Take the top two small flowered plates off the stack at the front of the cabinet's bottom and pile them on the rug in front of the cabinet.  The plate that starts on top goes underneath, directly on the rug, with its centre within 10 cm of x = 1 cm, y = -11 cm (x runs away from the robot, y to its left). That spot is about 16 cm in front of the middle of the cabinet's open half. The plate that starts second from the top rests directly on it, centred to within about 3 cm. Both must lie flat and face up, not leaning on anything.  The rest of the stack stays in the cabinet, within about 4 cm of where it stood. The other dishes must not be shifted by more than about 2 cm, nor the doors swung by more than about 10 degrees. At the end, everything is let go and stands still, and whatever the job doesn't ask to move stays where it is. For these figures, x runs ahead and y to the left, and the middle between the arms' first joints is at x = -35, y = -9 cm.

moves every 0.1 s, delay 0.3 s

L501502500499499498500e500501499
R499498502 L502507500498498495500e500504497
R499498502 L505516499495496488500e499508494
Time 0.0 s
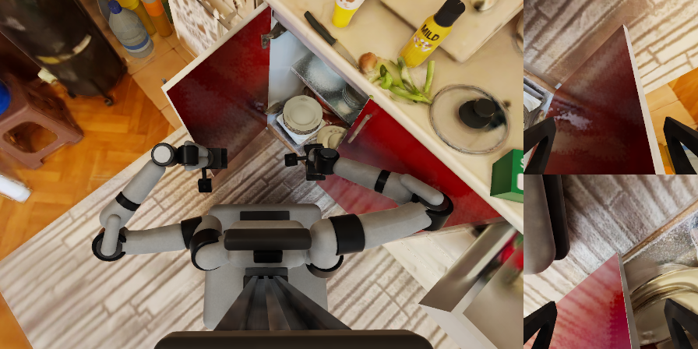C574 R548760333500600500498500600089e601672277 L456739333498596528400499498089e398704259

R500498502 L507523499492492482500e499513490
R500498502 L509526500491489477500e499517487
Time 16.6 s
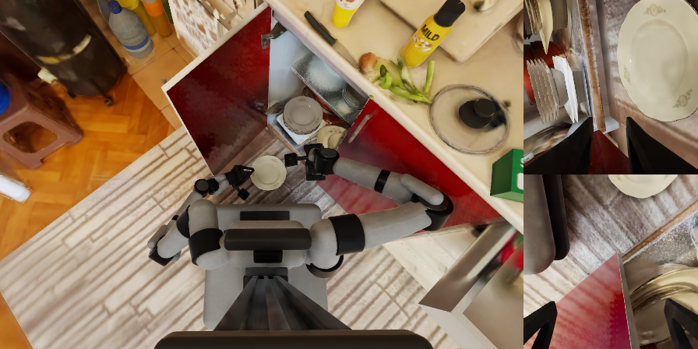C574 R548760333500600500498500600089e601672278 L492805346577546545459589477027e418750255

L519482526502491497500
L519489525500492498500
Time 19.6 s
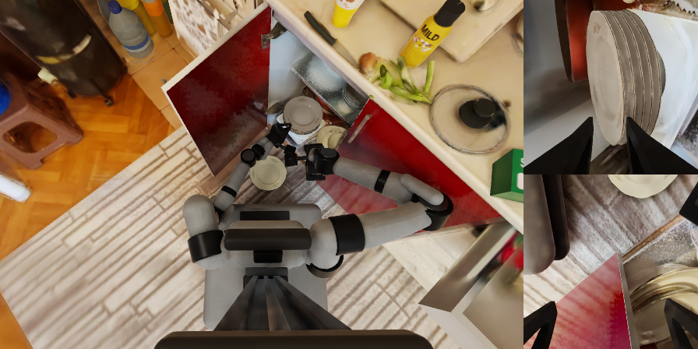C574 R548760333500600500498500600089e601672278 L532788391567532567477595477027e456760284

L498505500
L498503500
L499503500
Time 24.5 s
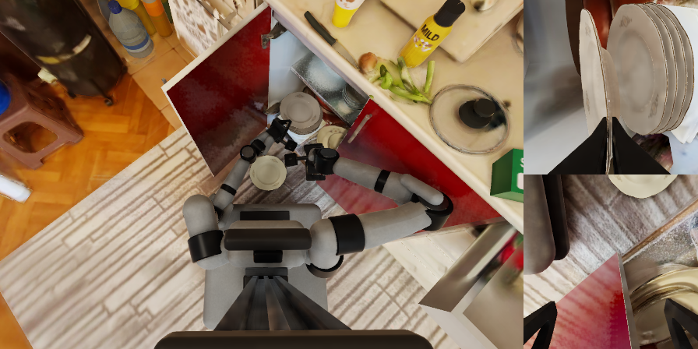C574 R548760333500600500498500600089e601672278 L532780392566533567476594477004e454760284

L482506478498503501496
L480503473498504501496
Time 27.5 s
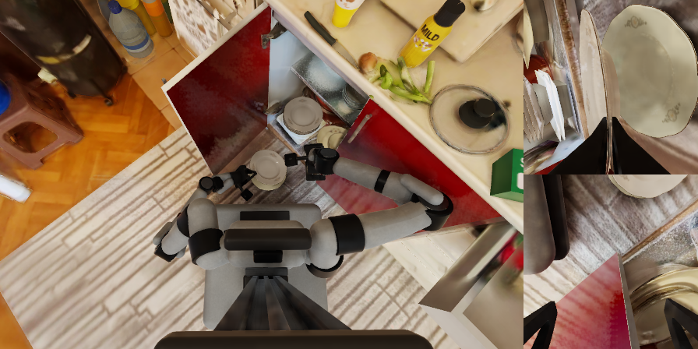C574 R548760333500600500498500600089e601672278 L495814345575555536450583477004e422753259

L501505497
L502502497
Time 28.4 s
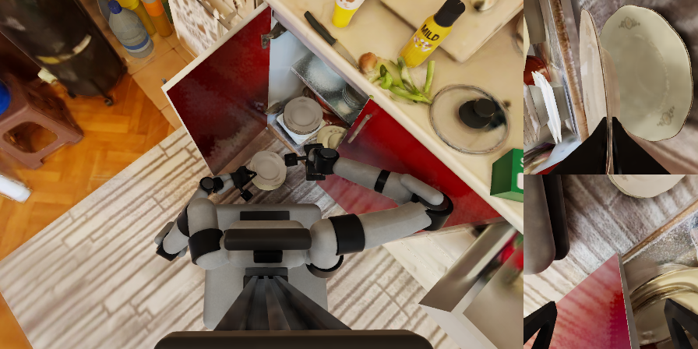C574 R548760333500600500498500600089e601672278 L495816344575555536450583477004e423753260

hold
L501506500
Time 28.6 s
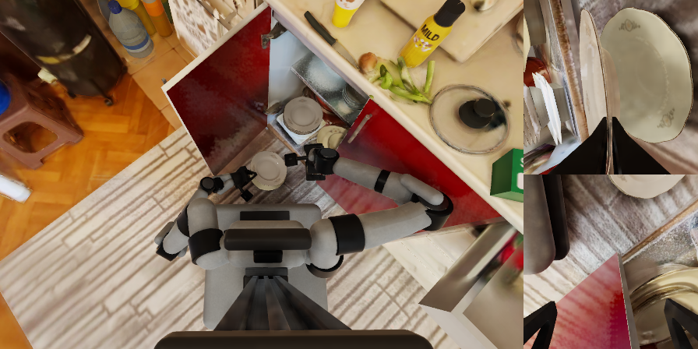C574 R548760333500600500498500600089e601672278 L495816344575555535450583477004e423753260

L502510501
L503510501
L503508501
L502505501
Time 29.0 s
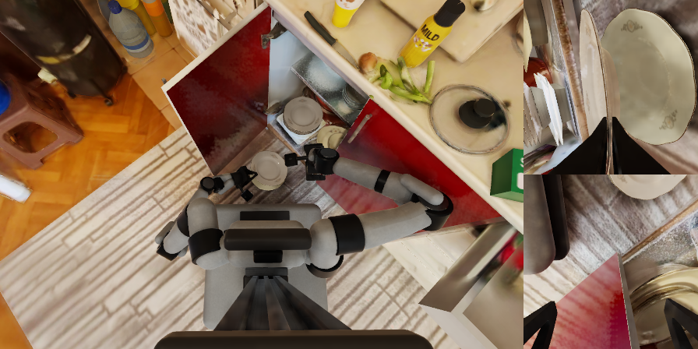C574 R548760333500600500498500600089e601672278 L496816344576555535451584477004e423754260

L502504501
L500505501
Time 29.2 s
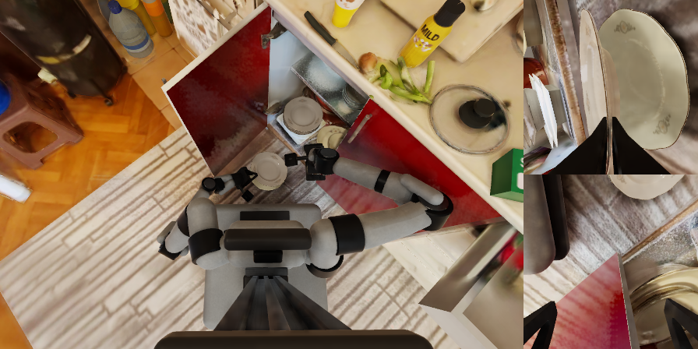C574 R548760333500600500498500600089e601672278 L496819344576555535450583477004e425755261

L500506501
L500506500
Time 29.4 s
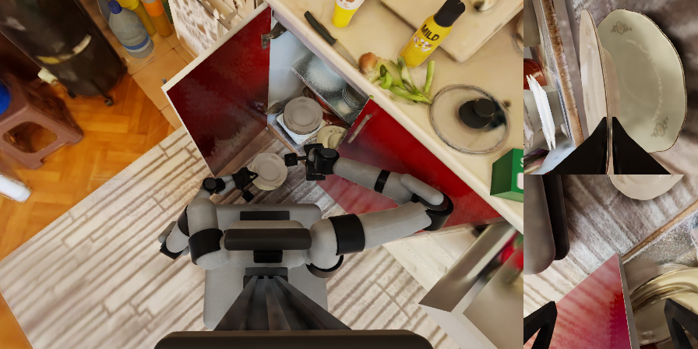C574 R548760333500600500498500600089e601672278 L496820344576555535450584477004e425755261

L501505500
L501503500
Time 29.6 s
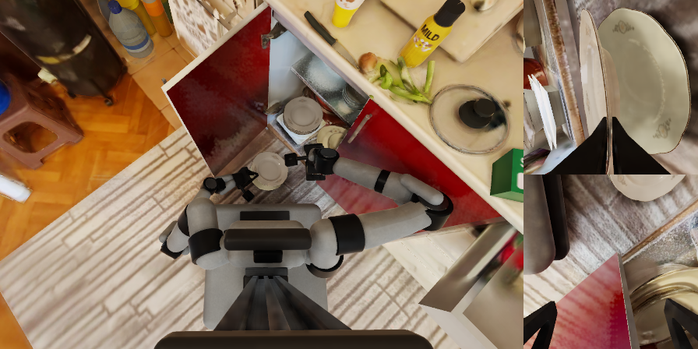C574 R548760333500600500498500600089e601672278 L497820345576554535451584477004e426755262

hold
hold
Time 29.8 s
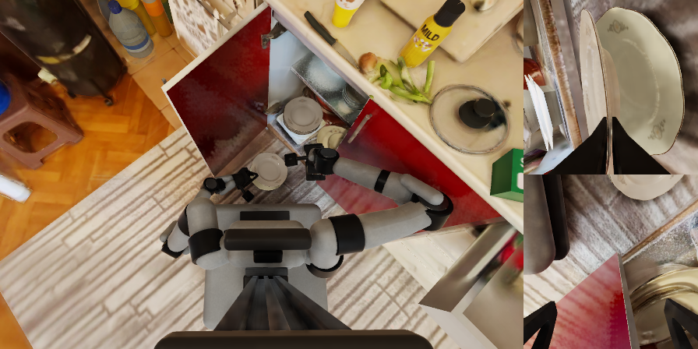C574 R548760333500600500498500600089e601672278 L496822344576555535450584477004e427756262

hold
L500500500500501501540
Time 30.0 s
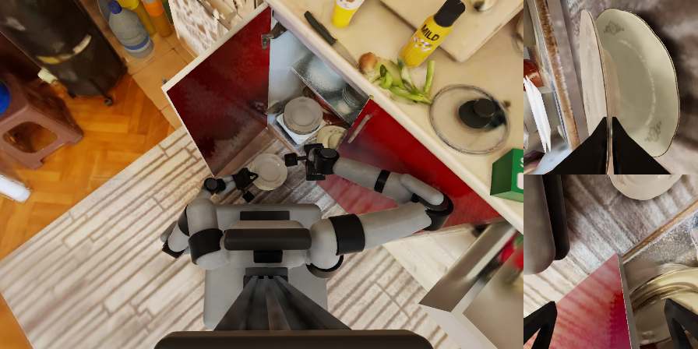C574 R548760333500600500498500600089e601672278 L496823344576555535450583477004e427756262

L500500499499501500540
L499501500499500500540
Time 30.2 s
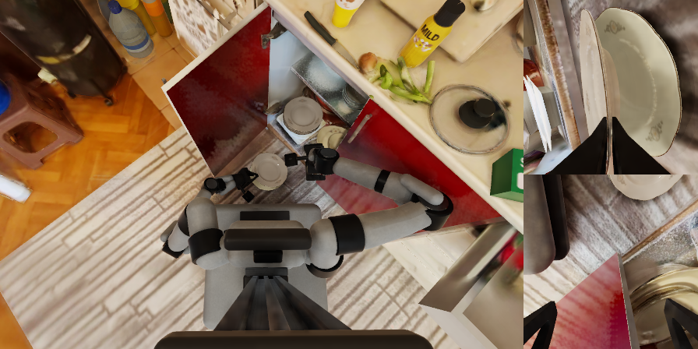C574 R548760333500600500498500600089e601672278 L496823345576555535450583477004e427756262

L499502499500500501540
L500501499500500501533
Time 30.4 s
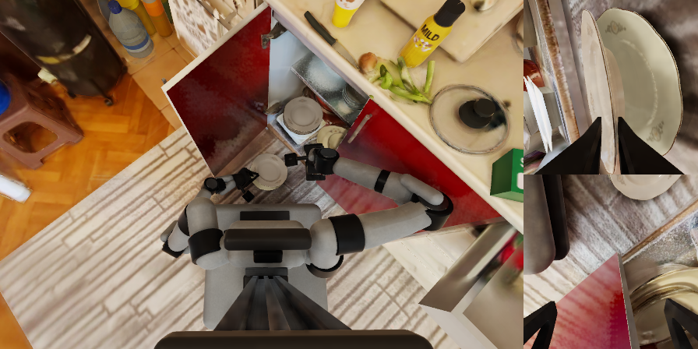C574 R548760333500600500498500600089e601672278 L497822345576555535450583477023e427756262

L499502499499500501517
L499502499
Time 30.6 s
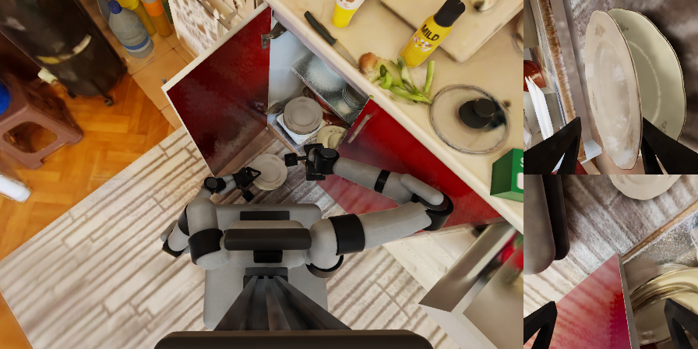C574 R548760333500600500498500600089e601672278 L497822345576555535450584477054e427756263

L499502499
hold
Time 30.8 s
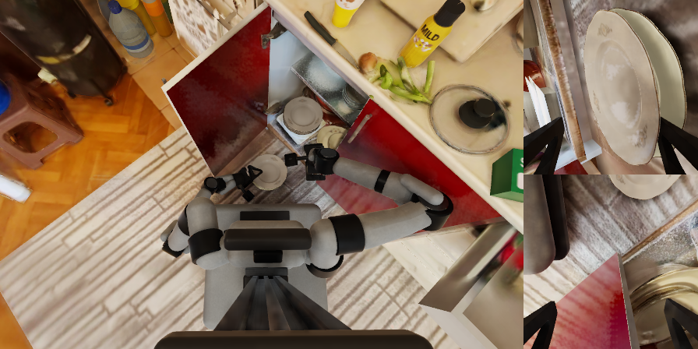C574 R548760333500600500498500600089e601672278 L497822345576555535450584477077e427756263

hold
L498505499
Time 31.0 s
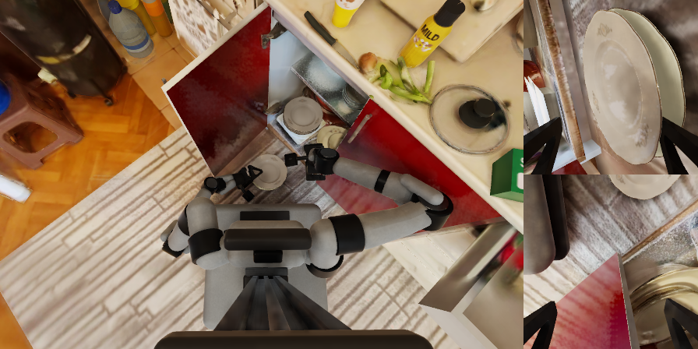C574 R548760333500600500498500600089e601672278 L497822345576555534450583477079e427756263

L497510498
L493505497
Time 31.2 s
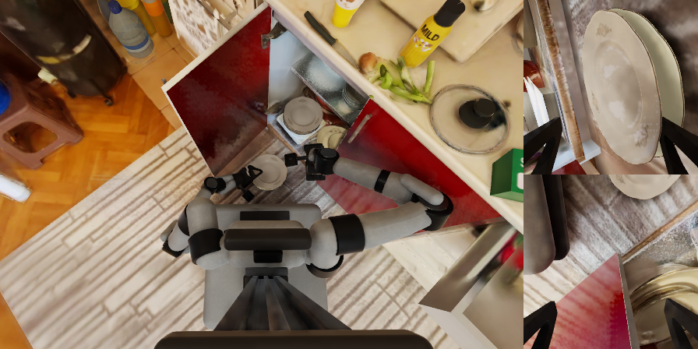C574 R548760333500600500498500600089e601672278 L497822345576555534450583477079e427756263

L491498496
L487490496
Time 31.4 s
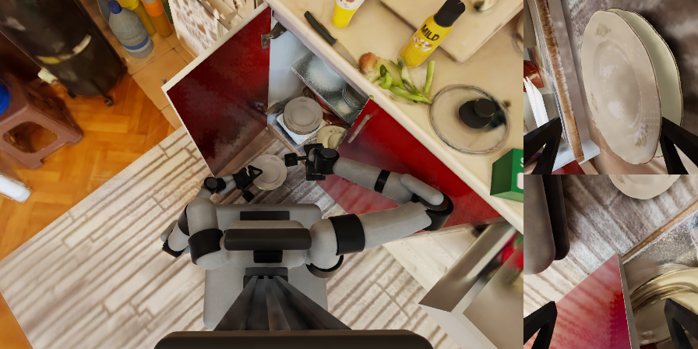C574 R548760333500600500498500600089e601672278 L496823344576556534449583477079e427756263

L486486495
L488479496
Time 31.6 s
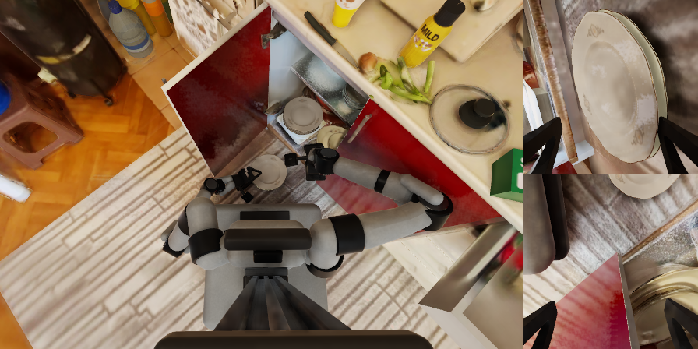C574 R548760333500600500498500600089e601672278 L495825344575556534449583476079e427756262

L491473496
L494469499
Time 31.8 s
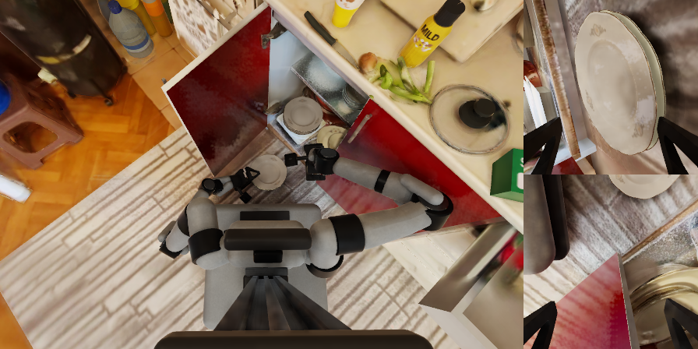C574 R548760333500600500498500600089e601672278 L493822343576555534450583477079e424754261

L495470501
L496479502
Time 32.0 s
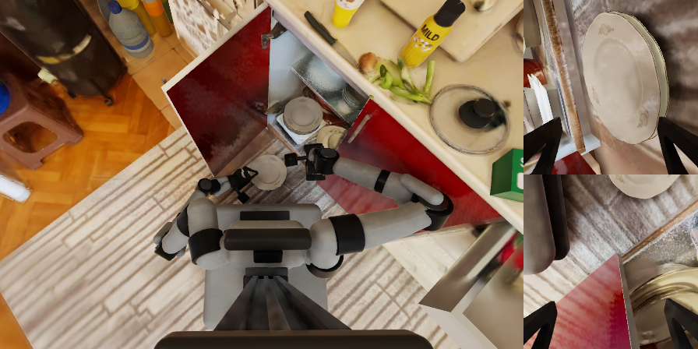C574 R548760333500600500498500600089e601672278 L492817342576555534450584477079e421752260

L496486502
L496495501
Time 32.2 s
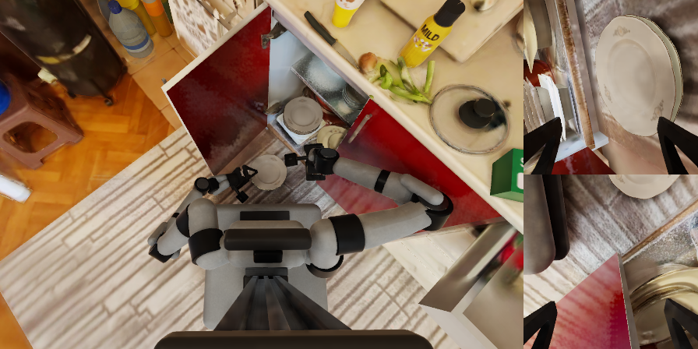C574 R548760333500600500498500600089e601672278 L491811341577555533450584477079e418749258

L497498502
L497500503
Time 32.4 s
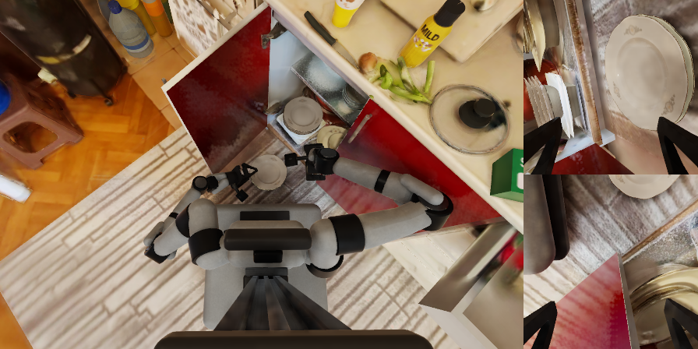C574 R548760333500600500498500600089e601672278 L491806341577555533450584477079e416748258

L497499503
L497499503
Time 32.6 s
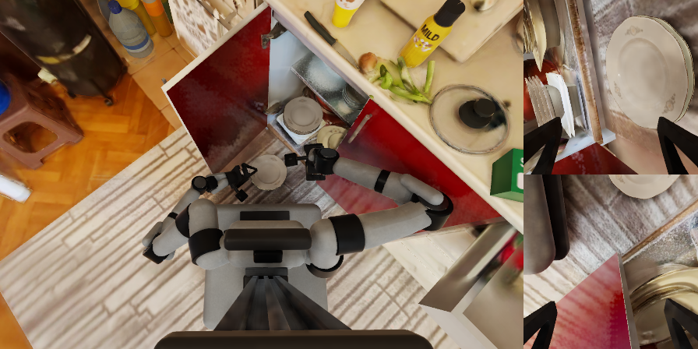C574 R548760333500600500498500600089e601672278 L491806341577555533450583477079e415747258

L497499503
L498500502
hold
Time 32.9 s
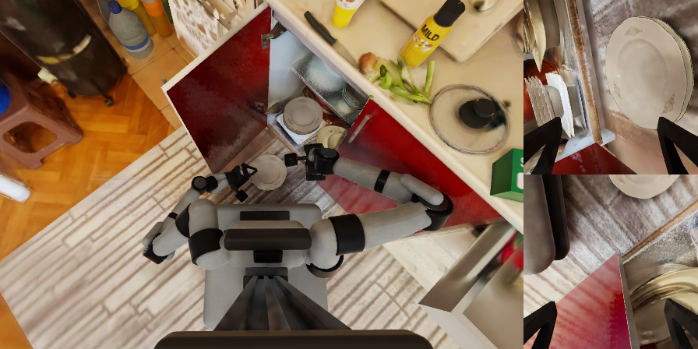C574 R548760333500600500498500600089e601672278 L491806341577555533450583477079e415747257

hold
hold
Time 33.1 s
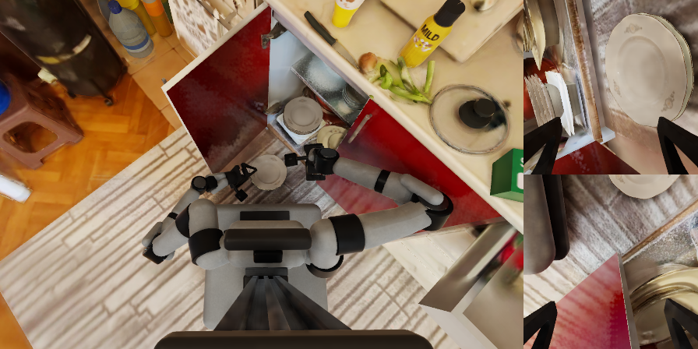C574 R548760333500600500498500600089e601672278 L491805341576555533450583477079e415747257

hold
hold
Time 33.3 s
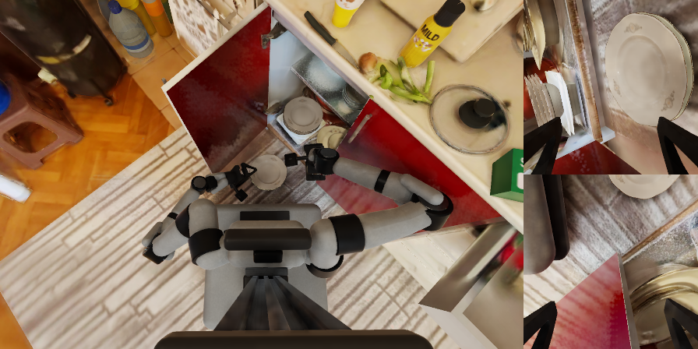C574 R548760333500600500498500600089e601672278 L490805341576555534449583477079e415747257

hold
hold
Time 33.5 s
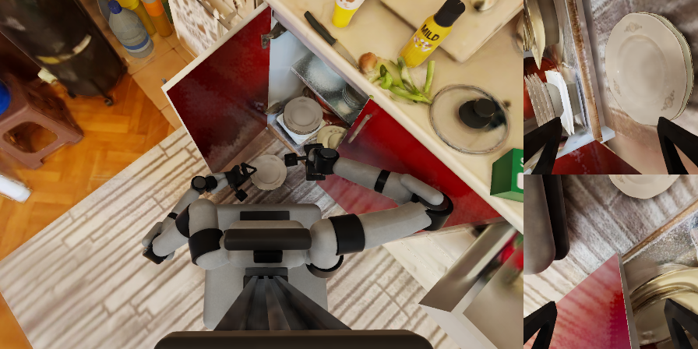C574 R548760333500600500498500600089e601672278 L490805341576555534449583477079e415747257

hold
hold
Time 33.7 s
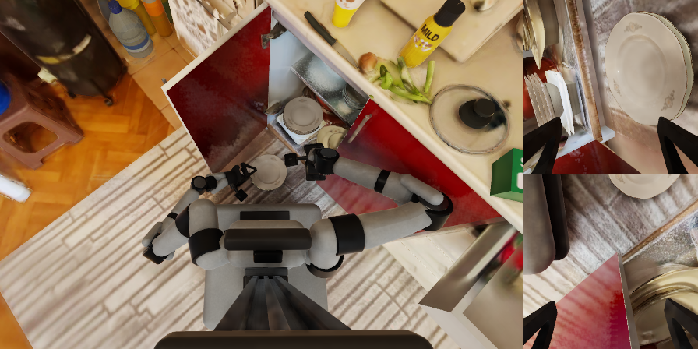C574 R548760333500600500498500600089e601672278 L490805342576555534449583477079e415747257

hold
hold
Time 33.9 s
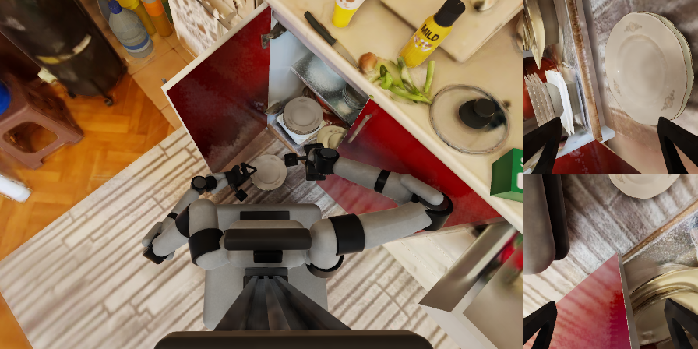C574 R548760333500600500498500600089e601672278 L490805342576555534449583477079e415747257

hold
hold
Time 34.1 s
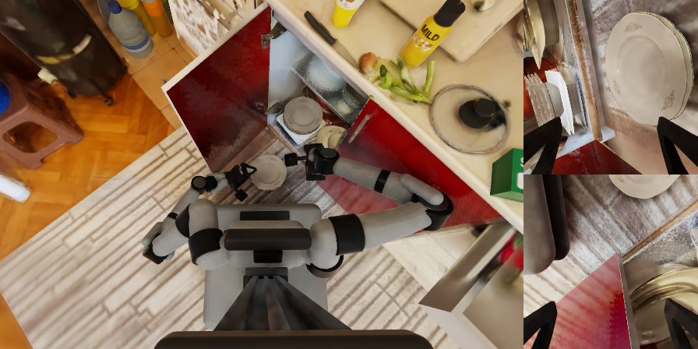C574 R548760333500600500498500600089e601672278 L490805342576555534449583477079e415747257

done
